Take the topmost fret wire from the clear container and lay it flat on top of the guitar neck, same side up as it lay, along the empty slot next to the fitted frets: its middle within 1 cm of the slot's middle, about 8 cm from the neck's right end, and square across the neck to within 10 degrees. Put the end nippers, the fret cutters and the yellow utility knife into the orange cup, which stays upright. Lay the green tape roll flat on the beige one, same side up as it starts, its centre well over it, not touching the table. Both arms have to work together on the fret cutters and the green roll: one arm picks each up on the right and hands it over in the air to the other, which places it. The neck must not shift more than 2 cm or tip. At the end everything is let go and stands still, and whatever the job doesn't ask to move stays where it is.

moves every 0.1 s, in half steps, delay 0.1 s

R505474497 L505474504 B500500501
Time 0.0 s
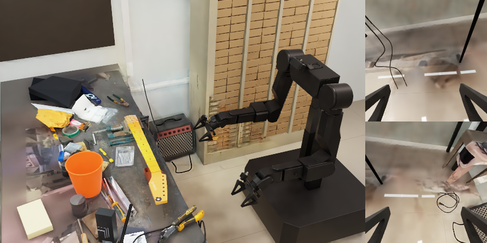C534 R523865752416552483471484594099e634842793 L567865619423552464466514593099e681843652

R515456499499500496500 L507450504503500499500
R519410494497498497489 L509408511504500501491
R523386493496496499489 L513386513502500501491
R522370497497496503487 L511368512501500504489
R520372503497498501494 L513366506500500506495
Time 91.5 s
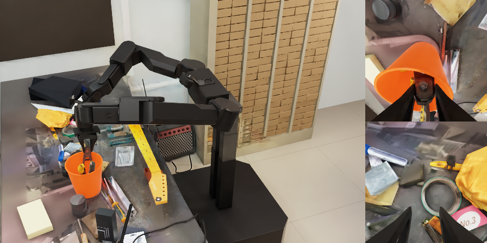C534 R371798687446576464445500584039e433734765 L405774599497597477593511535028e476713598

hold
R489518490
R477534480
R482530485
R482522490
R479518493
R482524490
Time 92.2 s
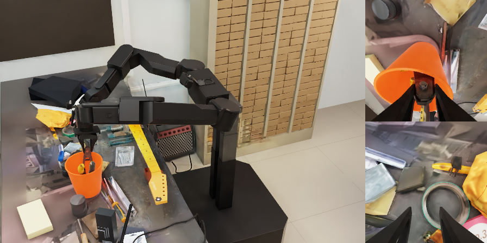C534 R368804684446577465445500584039e430737761 L405774599497597477593511535028e476713598

R490524492
R491516497
R494516500
R496510499
R498510499
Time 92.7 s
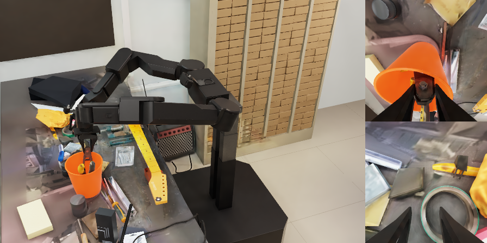C534 R365809682446577465445500584039e429740758 L405774599497597477593511535028e476713598

R496510499
R496516499
R499516497
R498508499
hold
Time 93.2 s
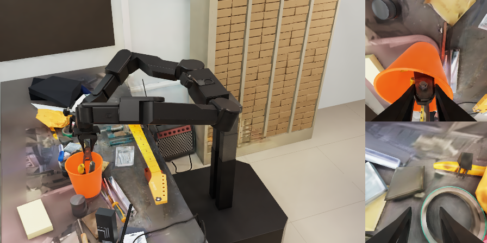C534 R365812682446577465445500584039e428742757 L405774599497597477593511535028e476713598

R499500502502500501461
R500500500502500501461
R500500500500500500476e501508504
R500498500500500500490e501508504
R499500502498500499491
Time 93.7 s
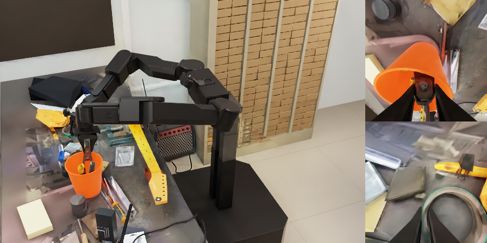C534 R365812681446576465444499583010e428742756 L405774599497597477593511535028e476713598

R498500506500502500491
R497500508
R501500504
hold
hold
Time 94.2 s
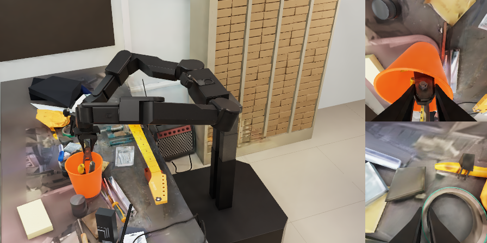C534 R365812681446576465445500584010e428742757 L405774599497597477593511535028e476713598

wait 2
R502470501 L500500500500500500515
R504440501 L500500500500500500515
R506440500 L500500500500500500514
R504424495497496503491
R513424494497492501491
R513424494499494504491
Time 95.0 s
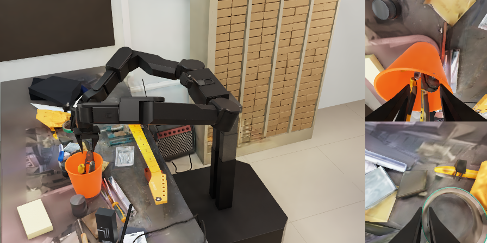C534 R367803681448578465444500583010e429738759 L405774599497597477593511535042e477713598

R529410489497484503491e517468531 L501466509505502510500
R549402478497472501491e521468539 L503434516510502520500
R558398477497466503491 L526418523522506522500
R561402476496462505491 L544422527529508522500
R563424476496464505491 L558454523531506514500
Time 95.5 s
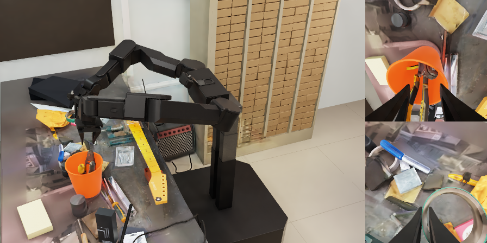C534 R377784677457578455428501569010e433730765 L406763602484598489591519536042e484707592

R559442481499468504491 L560474522529508508500
R547458484499476502491 L545484523522508505500
R548460482499476504491 L543478529523508506496
R559462481499470502491e509498518 L546472534529508508500
R551466485497476501491e506502515 L541474524523506508500e545510458
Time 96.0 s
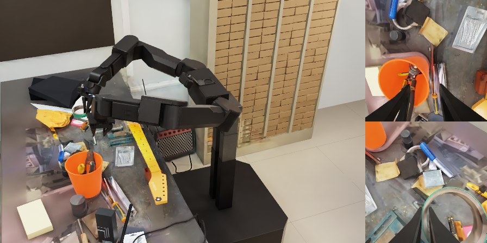C534 R391774672470578445412500548010e436726769 L417757606476596513591518537040e499705579

R550470483495476503491 L536478531523504506500e537514464
R563478483499470502491 L535482554530506506500
R553482486499476502491 L533492547525508502500
R549484485500478500491 L522498556522506499500
R556484483500474500491 L508500572526504498500
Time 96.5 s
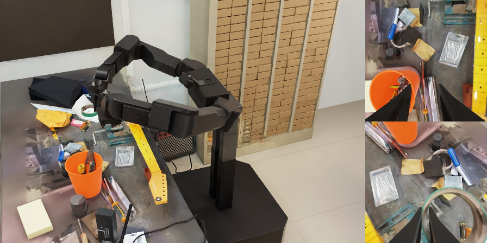C534 R404770667483577439404500527010e437726770 L425752614470590533591515540038e507707571

R558480479497474501491 L509504581524508497500
R560480478497474501491 L503512579519508494500
R558480477499472502491 L497514585517506493500
R563482475499472502491e494502487 L490514594517508493500e454518518
R544484477499482502491e494502487 L501514568511508493500e465518511
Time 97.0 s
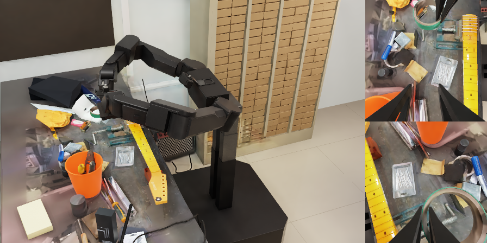C534 R416767664497577436400501507009e437726770 L423751629471582549591507541038e505709571

R551486475499478502491 L497512560511506493500
R556496478502474501491 L495508559512504496500
R559494475500474500491 L495508566512506496500
R547496478500480500491 L501514555508506494500
R540496482500484500491 L503510535506504496500
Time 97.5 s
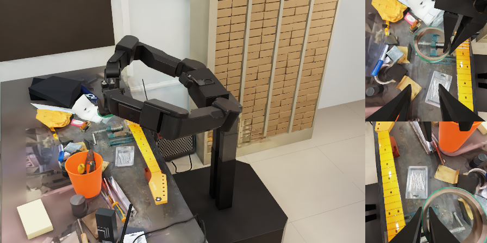C534 R426764661506577436401499490009e436725768 L421753642474578557592502540038e499712574

R537496483500486500491 L504506520501504496500
R534496486501486498491 L505504516
R532498487501488498491 L503504516e489510501
R525498487500490500491 L503502516e489510501
R527498488500488500491 L503504516
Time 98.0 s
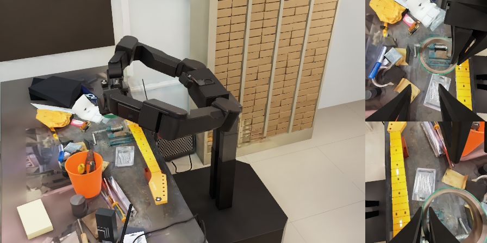C534 R431763659511577437402500482009e436725766 L421753643474577558592501540038e497712574

R528496486500488500491 L503504509
R525498487502490501491 L503504505
R520500490502494501491
R516498490e494506492
R513498492e494506492
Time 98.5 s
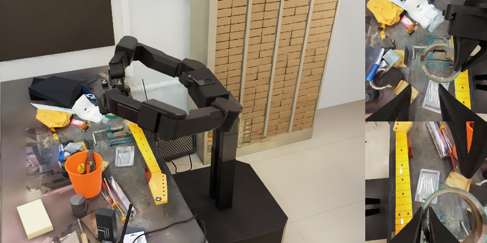C534 R434763658514577438403499477009e435725765 L422753645476577559592500539038e496713575

R513500492
R511502493
R511500493
R508502494
R505500497
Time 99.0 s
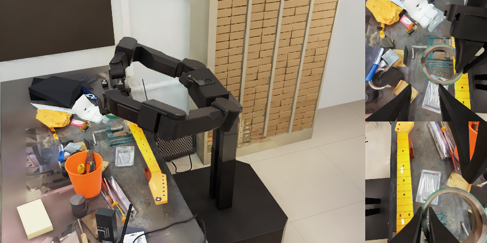C534 R435763657515577438403499476009e435726764 L422754645476577559592499539038e496713575

hold
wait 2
L493510515502504501500
L486520531502510501500
L479530537500512500500
L474524527499506502500
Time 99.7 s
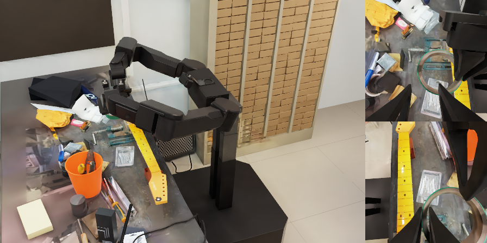C534 R436763657515577438403499476009e435726764 L422756650480577561594498533038e493715576

L480512510
L484508505499500502500
L485510506
L485514508499500502500
L489510501
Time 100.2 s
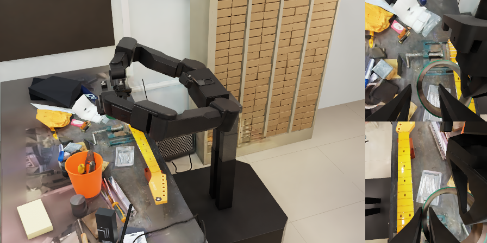C534 R436763657515577438403499476009e435726764 L419760655482576562595498530038e488717580

L489508496
L486508497
L489510503
L488512504
L490508499
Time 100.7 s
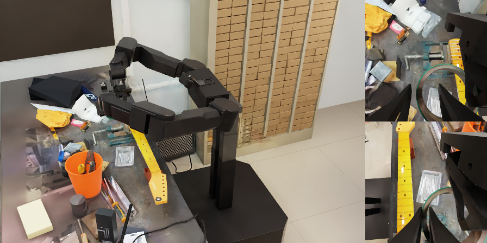C534 R436763657515577438403499476009e435726764 L418763657482576563595498530038e486718581

L491504495
L492502493
L492500493497498503463
L492500493497498503463
L496498494499500502477e499508496
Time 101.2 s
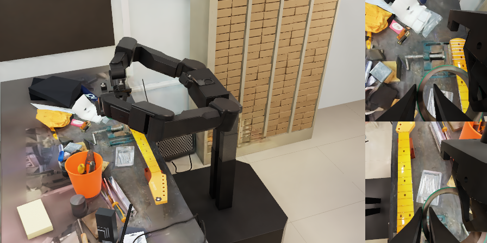C534 R436763657515577438403499476009e435726764 L418764657482576562595498530019e485719581

L499498496499500502487e499508496
L499498497500500500487
L499498496500500500487
L499498497
L499498496
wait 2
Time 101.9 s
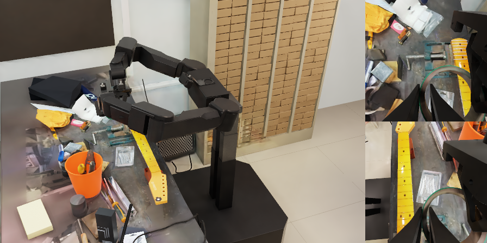C534 R436763657515577438403499476010e435726764 L417764657482576562595499530014e485719581

R499500502500500500519
R499500502500500500519
R496500501500500500515 L499500497500498500488
L498502499500498500488
L500500500500500500488
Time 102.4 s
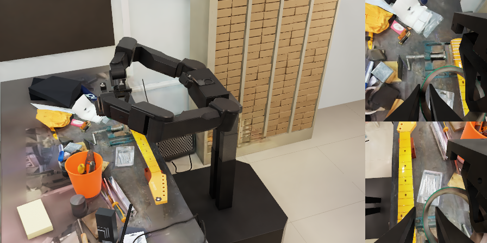C534 R436763657516577438403499475027e435726764 L417764657482576562595499530013e485719581

hold
hold
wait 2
R494480517
R491462535
R481452551500508500500
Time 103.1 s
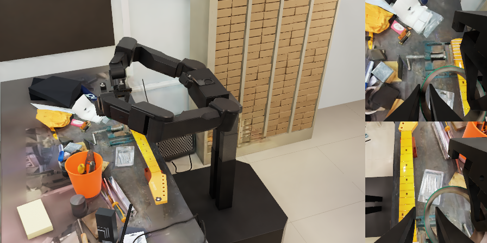C534 R437763658518578439404501473027e435726765 L417764657481576562595499530013e485719581

R474450561499516502500
R475464570503522503500 L510492482500490500490
R479482575506526502500 L521484467500480500490
R493492561506518502500e529506554 L530482466500484500490
R494496561508518501500e528510549 L537470470499484502490
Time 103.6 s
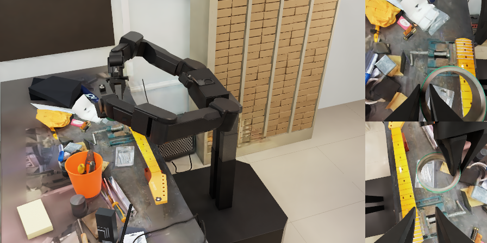C534 R430755673507580440400501490027e442724778 L418763653475576560592499539013e489719577

R492494563508522501500 L538470466499476502490
R493494561506520500500 L543476466500482500490
R492492563506520502500 L542474461500482500490e559494463
R491494566508524501500 L538478460500476500490e560496465
R492496563508520501500 L540476469502480501490
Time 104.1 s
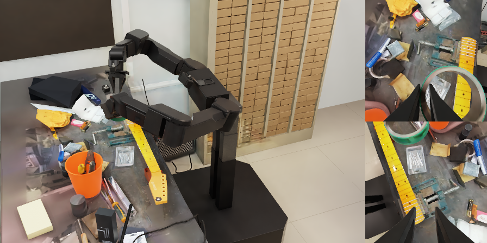C534 R426754686498583444400502507027e448725787 L423758643464577553583499556013e501716570

R492496563506520500500 L543468466501480503490
R489498566508524501500 L543470459501478503490
R490498562508520501500 L543478459501482503490
R494496551506516502500 L540482456499480502490
R493498546506516502500 L542486455500478500490
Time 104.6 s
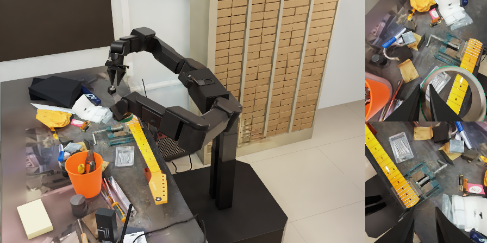C534 R421753702487587452404502529027e457726797 L431752630451575544566500575013e518716561

R493498548506516502500e534490524 L547486452500480500490e562516472
R497500528504508501500e525484514 L545492445501478498490e562524472
R503500511 L542492449501480503490
R505504504 L542496444499480502490
R506500502 L530492466499488502490
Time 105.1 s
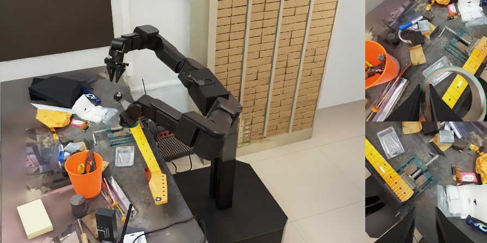C534 R419753709482588457407500537027e461724800 L441751615444576533549498587013e532719556

R506500502 L528492465497488503490
R506500502e512482502 L532500454497484501490
R503502503e513480500 L542498438499480502490
R501500504 L527500456499488502490
L526500465497490501490e537524491
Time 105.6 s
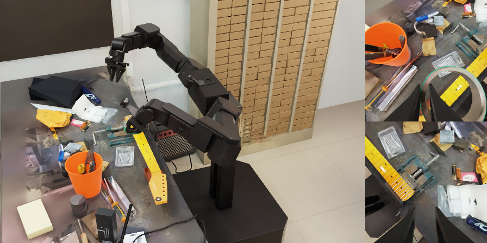C534 R420752709482588457407500537027e463722800 L448751603438575525535498594013e545724552

L532502454496484499490
L539504439502480501490
L526502460501488503490
Re509480497 L525500464499488502490
Re511478497 L532500454497484501490
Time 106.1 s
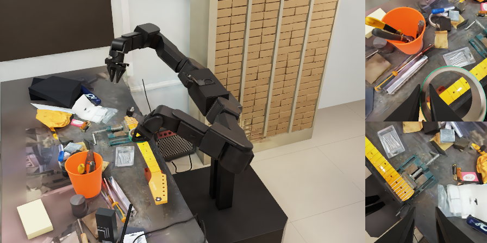C534 R420753709483588456407500537027e463722800 L454753590437576516523498597013e556730551

R499496502 L539498439499480502490
L526498458499486502490
L523498463499488502490
L529500451497484501490
L538502435499478502490
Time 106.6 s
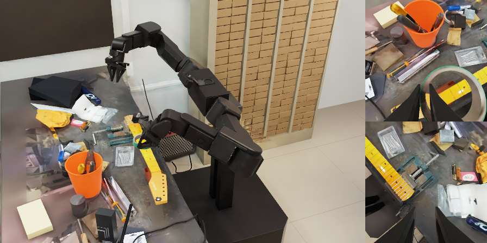C534 R420753710482588457407500537027e464720800 L461753579435575506510500600013e564735551

L526500458501486503490
Re508482496 L523500461501488503490
Re508482496 L528500448500484500490
L538500428502476501490
L523498451501484503490
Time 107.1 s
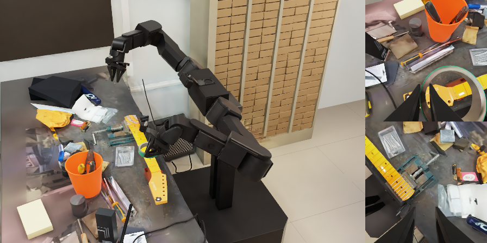C534 R420753709483588456407500537027e465718800 L469754566434575497495500600013e573741552

L521500454499486502490
L527504444500482500490
L536506430504478501490
L523502451501484503490
L519504454499486502490
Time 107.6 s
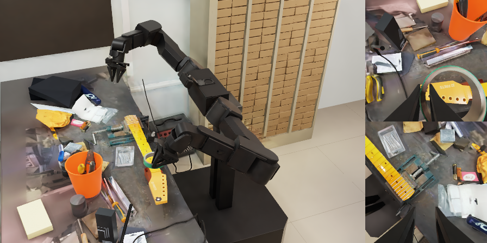C534 R420753709483589457407500537027e465718800 L476756553435575487480500598013e580746554

Re507486498 L523510444498484499490
Re507486498 L532516428502480501490
L521514450504486501490
L518516453504486499490
L518522445501486498490
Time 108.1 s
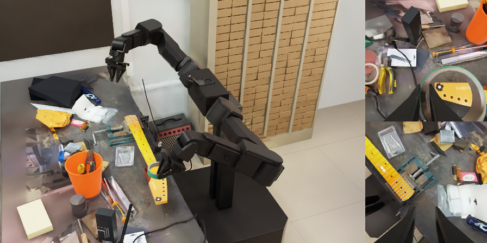C534 R420753709482588456407500537027e466716799 L481757541437575480469500595013e585749555

L526532428501480498490
L521528450505486497490e515496507
L517528455503488497490e511490506
L516524446503486499490
L521522429501482503490
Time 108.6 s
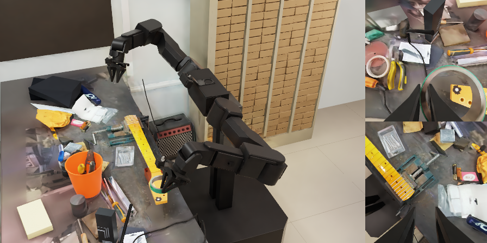C534 R420753709483589457407500537027e466716799 L485764528441576473458500591012e587749557

L519522449503488499490
L518530453503488497490
L512538445501486498490
L518550432502484494490
L515536454504490495490
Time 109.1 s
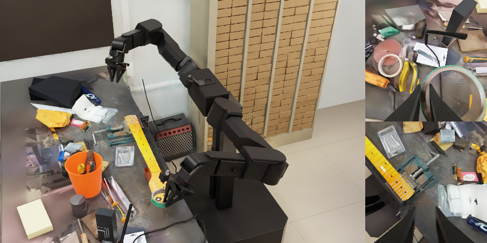C534 R420753709483588457407500537027e466716799 L488769515443575466448499586012e588749557

L513534456503488497490
L509540448501488498490
L512554439504486495490
L508536458503490497490
L500532462503492497490
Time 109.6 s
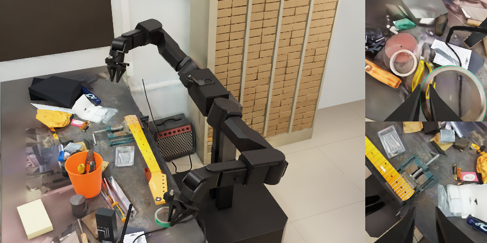C534 R420753709483588457407500537027e466716799 L492778502448576461439499579012e586748556

L496538454503492499490
L501552441504488495490
L504536461504492495490
L502532463503492497490
L498534455502492501490
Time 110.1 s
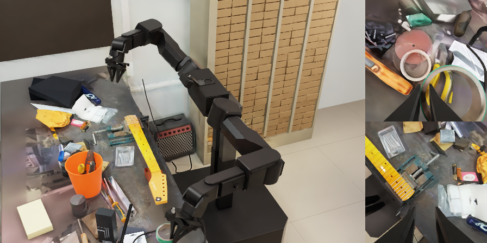C534 R420753709483588457407500537027e466716799 L494786492453577457433500574012e582746555

L502544450503490497490
L505536460503490497490
L502528469503492497490
L496522475
L494520479501496498490
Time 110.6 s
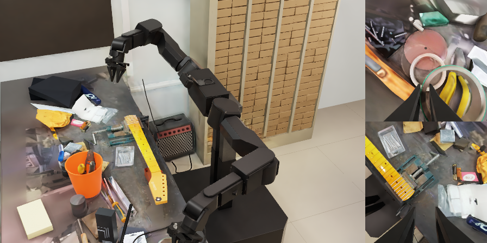C534 R420753709483588457407500537027e466716799 L495793481456577455428499569012e576745552

L495516484
L495516490
L495514490503498499490
L493512489
L492512491503498499490
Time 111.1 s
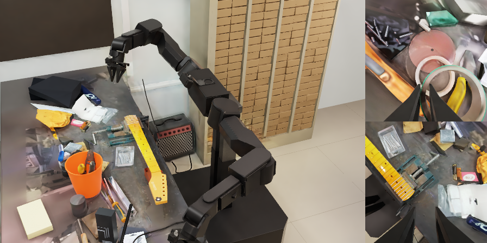C534 R420753709483588457407500537027e466716799 L496796477457577453426500567012e573744551

L492512491
L491508497
L491504501
L491504503
L489502503
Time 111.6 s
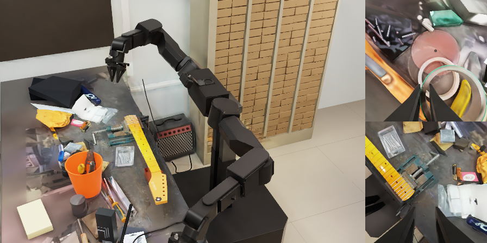C534 R420753709483588457407500537027e466716799 L496797475458578453425500566012e571744551

L491502503
L490504505
L491502503
L493502502
hold
hold
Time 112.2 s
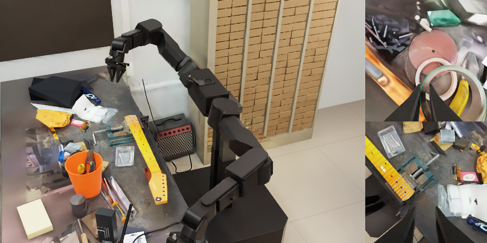C534 R420753709483588457407500537027e466716799 L495798476458578454425499566012e570744551

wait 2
L501504496
L498508493
L499510491
L497508491
L497508489
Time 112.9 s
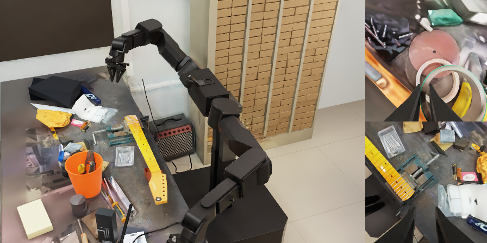C534 R420753709483588457407500537027e466716799 L495799475458578454425499567012e568744550

L499508489
L499510489
L499510489
L499510489
L499510489
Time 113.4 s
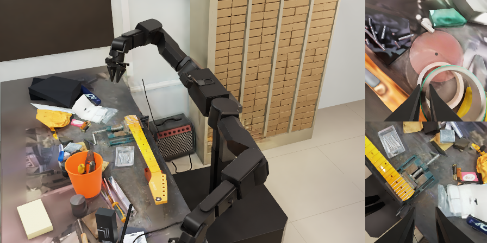C534 R420753709483588457407500537027e466716799 L494802472458578454425499567012e565743550

L499510489
L501510492
L499510491
L499512491
L501510492
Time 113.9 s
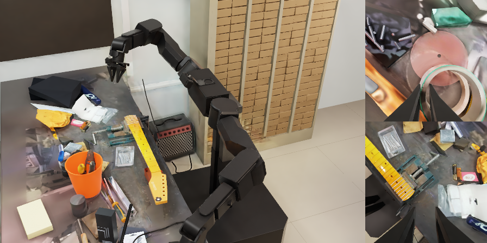C534 R420753709483588457407500537027e466716799 L494804470458578454425499567012e562743549

L502510494
L499512496
L499512497
L498512499
L499510497
